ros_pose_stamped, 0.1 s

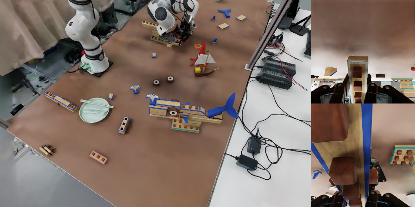R 422 -79 161, 5 69 -72, -100 0 -6, 32. L 418 -53 54, 1 -86 -52, 100 2 -1, 32. Camera 838 -1160 901, -28 50 -82, 88 48 -1
right_pose: {position: {x: 0.4217, y: -0.0794, z: 0.1612}, orientation: {x: -0.664, y: 0.647, z: 0.244, w: 0.285}}
right_gripper: {position: 0.0325}
left_pose: {position: {x: 0.4183, y: -0.0528, z: 0.0536}, orientation: {x: 0.608, y: 0.624, z: -0.349, w: 0.346}}
left_gripper: {position: 0.0317}

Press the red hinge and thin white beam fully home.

right_pose: {position: {x: 0.4191, y: -0.0851, z: 0.1625}, orientation: {x: -0.665, y: 0.650, z: 0.243, w: 0.277}}
right_gripper: {position: 0.0006}
left_pose: {position: {x: 0.4198, y: -0.0307, z: 0.0404}, orientation: {x: 0.632, y: 0.657, z: -0.293, w: 0.290}}
left_gripper: {position: 0.0000}
